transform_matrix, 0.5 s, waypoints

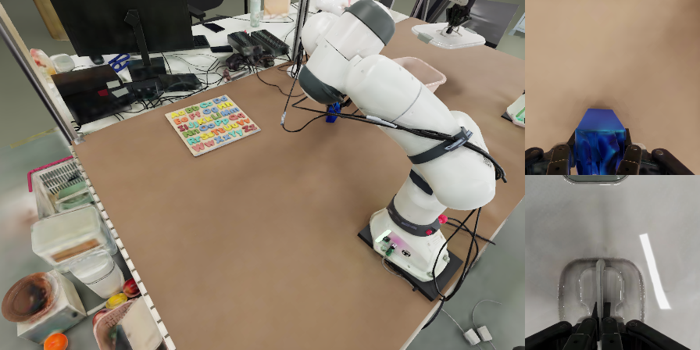R 465 -487 235, 0 1 -100, 97 -26 0, 5. L 505 243 46, 0 -1 -100, -69 -72 1, 46. Camera -56 1134 766, 48 -44 -76, -62 -78 6
right matrix: 0.255 0.967 0.000 0.465 0.967 -0.255 0.007 -0.487 0.007 -0.002 -1.000 0.235; gripper: 0.005
left matrix: 0.720 -0.694 -0.003 0.505 -0.694 -0.720 -0.005 0.243 0.002 0.006 -1.000 0.046; gripper: 0.046

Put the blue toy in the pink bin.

right gripper: 0.000
left matrix: 0.732 -0.682 -0.009 0.506 -0.682 -0.732 -0.006 0.244 -0.002 0.011 -1.000 0.083; gripper: 0.006
